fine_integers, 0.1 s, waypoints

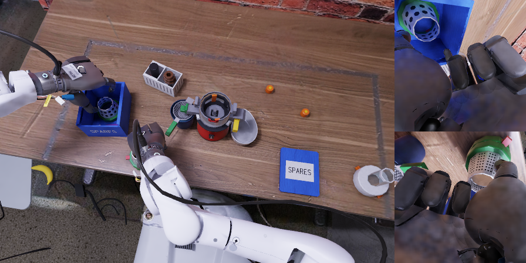R 380 188 63, 0 0 -100, -97 -26 0, 49, tips -55 -135 233, -55 -196 234, -20 -138 138, 3 -141 131, 16 -149 122. L 513 348 101, 7 16 -98, 94 -34 2, 61, tips -77 136 214, -77 208 215, -36 150 119, -14 155 117, 2 161 108. Camera 187 0 810, 36 6 -93, 17 -99 0
37975,18824,6283,-24928,19062,1,4912,-5505,-13471,23272,-5489,-19555,23444,-2026,-13794,13779,292,-14109,13113,1630,-14886,12224,51272,34757,10125,-24894,-17538,-2312,6147,-7728,13594,21449,-7669,20770,21499,-3642,15005,11869,-1432,15540,11689,206,16062,10842

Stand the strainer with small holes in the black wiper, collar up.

38022,18859,6226,-24920,18907,117,297,-5520,-13436,23277,-5472,-19519,23441,-2026,-13794,13778,296,-14104,13122,1629,-14887,12224,51195,34749,10077,-24803,-17505,-2345,6428,-7688,13697,21445,-7638,20701,21500,-3643,15005,11869,-1433,15540,11689,206,16059,10845
